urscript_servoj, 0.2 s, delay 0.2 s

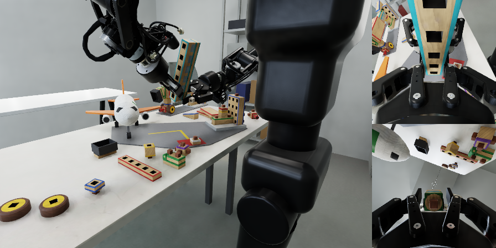R joints 54 -22 0 85 36 17 -4, 332 68 176, 21 93 -29, -92 9 -37, 50. L joints -89 46 36 -95 125 26 -15, 326 94 200, 14 -81 -57, -92 10 -38, 32. Camera -131 587 296, 62 -73 -29, -77 -64 0
servoj([0.9429, -0.3894, 0.0048, 1.4849, 0.6224, 0.2901, -0.0757]) # right
rq_move(109) # right
servoj([-1.5494, 0.8061, 0.6262, -1.6661, 2.1903, 0.4496, -0.2649]) # left
rq_move(162) # left

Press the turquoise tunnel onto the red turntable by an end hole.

servoj([0.9446, -0.3488, 0.0067, 1.4524, 0.6221, 0.2841, -0.0677]) # right
rq_move(106) # right
rq_move(255) # left
